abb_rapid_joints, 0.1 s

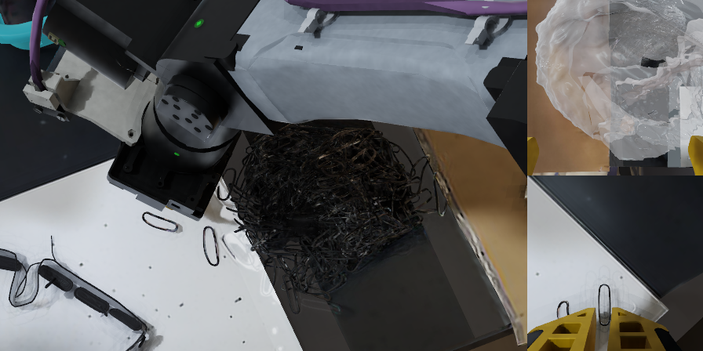R joints 36 106 67 -36 -1 -8, 307 -80 30, 20 17 -96, 70 -72 2, 6. L joints 12 76 98 -83 6 10, 275 347 309, 50 0 -87, 1 -100 0, 93. Camera -61 -3 889, 36 -15 -92, -38 -92 0
T_ROB_R: MoveAbsJ [35.7,105.7,66.9,-36.0,-1.4,-8.1], vmax, fine, tool0;
T_ROB_R: g_MoveTo 6.1;
T_ROB_L: MoveAbsJ [12.0,76.1,98.0,-82.6,6.2,10.1], vmax, fine, tool0;
T_ROB_L: g_MoveTo 93.0;

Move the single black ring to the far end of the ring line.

T_ROB_R: MoveAbsJ [35.9,106.4,66.1,-32.9,-2.9,-8.9], vmax, fine, tool0;
T_ROB_R: g_MoveTo 1.1;
